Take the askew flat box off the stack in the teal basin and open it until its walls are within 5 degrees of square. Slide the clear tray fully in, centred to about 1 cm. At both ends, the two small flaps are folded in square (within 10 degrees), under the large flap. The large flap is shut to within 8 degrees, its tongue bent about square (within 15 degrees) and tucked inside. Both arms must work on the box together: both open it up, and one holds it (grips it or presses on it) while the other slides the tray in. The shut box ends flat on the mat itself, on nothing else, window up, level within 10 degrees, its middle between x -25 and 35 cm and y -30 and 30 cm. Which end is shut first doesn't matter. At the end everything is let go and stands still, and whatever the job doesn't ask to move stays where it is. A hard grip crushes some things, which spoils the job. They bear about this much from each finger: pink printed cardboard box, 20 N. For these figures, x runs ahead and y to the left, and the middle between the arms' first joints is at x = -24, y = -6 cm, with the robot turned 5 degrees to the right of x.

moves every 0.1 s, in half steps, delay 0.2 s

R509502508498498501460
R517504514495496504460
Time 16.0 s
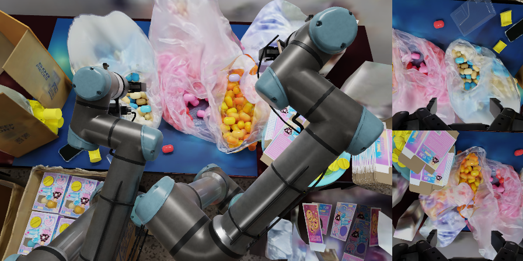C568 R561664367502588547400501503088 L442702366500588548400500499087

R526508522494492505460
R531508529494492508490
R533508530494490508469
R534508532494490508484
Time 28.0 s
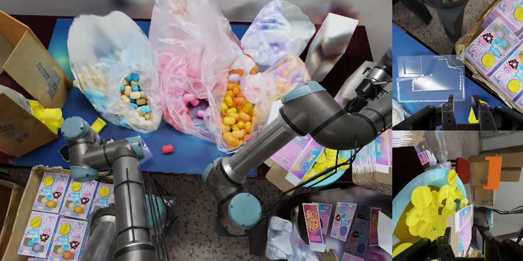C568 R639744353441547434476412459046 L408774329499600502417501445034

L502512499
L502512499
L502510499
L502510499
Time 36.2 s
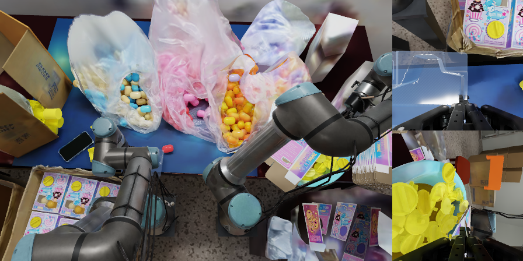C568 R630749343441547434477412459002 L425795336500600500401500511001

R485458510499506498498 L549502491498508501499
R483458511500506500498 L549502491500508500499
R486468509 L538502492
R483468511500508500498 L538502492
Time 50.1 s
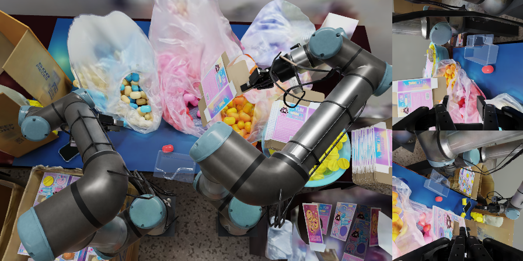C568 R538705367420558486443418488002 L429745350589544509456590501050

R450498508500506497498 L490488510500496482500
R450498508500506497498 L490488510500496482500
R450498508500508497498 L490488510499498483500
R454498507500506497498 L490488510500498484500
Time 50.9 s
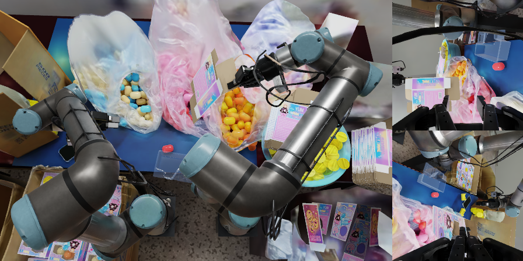C568 R526704369420559490441420491002 L427742353594531511469595501050

R449498501500506497498 L490488510499496483500
R449498501500506497498 L490488510500496482500
R449498501 L490488510500496482500
R452498501500504497498 L492488509500498484500
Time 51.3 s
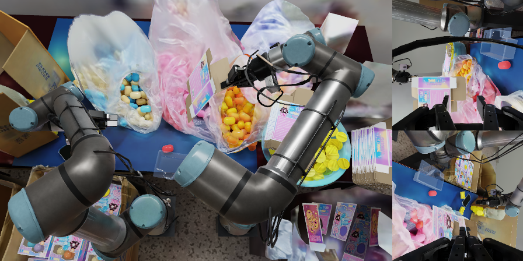C568 R521704369421560492440420493002 L426740354596524512475597500050

R452498498500504497498 L492488509500498484500
R452498498 L493488511500498484500
R451498497500506497498 L492488512499496483500
R448500496500506497498 L492488512499496483500
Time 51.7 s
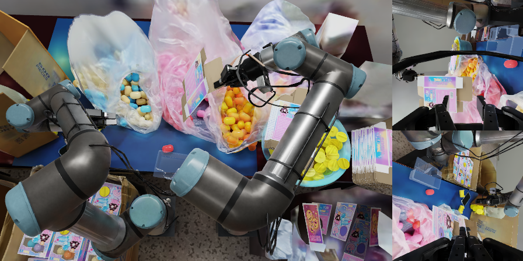C568 R515704369421561493439421494002 L425739355598518513482598500050

R448500496500506497498 L490488510499496483500
R448500496 L490488510499496483500
R449498495500504497498 L490490510500496482500
R451498497500504497498 L490490510500496482500
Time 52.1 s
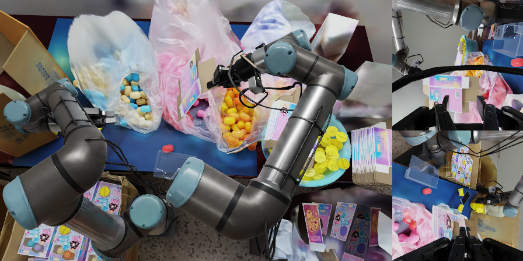C568 R509704369422562495438422496002 L424737356598511514489599499050

R463498496 L494492508500498487500
R463498496 L495496507501498492500
R466498497500504500498 L497498503
R466500497
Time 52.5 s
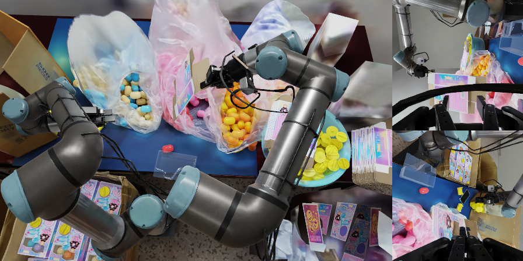C568 R504704369422563496437422497002 L423736358599504515496600499050

R466500497500504500498
R469500497
R471500496500504497498
R473498496
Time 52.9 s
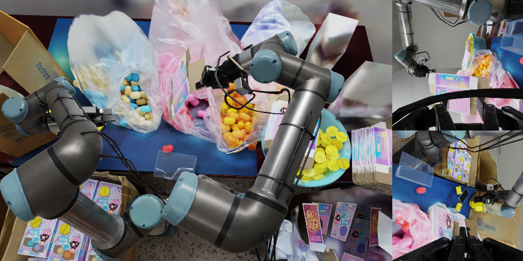C568 R500704368422563497437422498002 L423735358599504516496600500050

R475498498
R477498498
R480500498
R482500497
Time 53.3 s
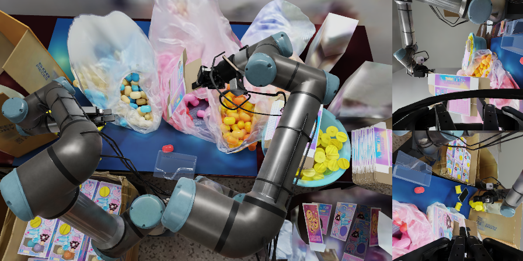C568 R497704368423564498436423499002 L423736358599503516497600500050

R483500498
R485500497
R486500499500502500498
R487500497
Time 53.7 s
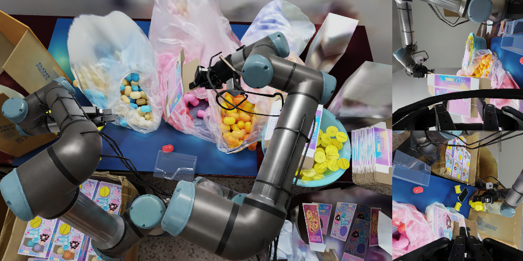C568 R495704368423564499436423499002 L423736358599503516497600500050

R489498499
R489498499
R489498499
R490500498
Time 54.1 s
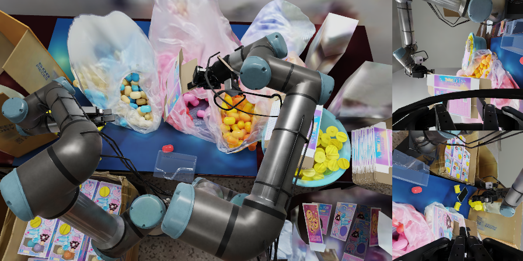C568 R494704368423564499436423500002 L423736358599504516496600500050

R490500498
R490500498
R490500498502502499498
R490500498
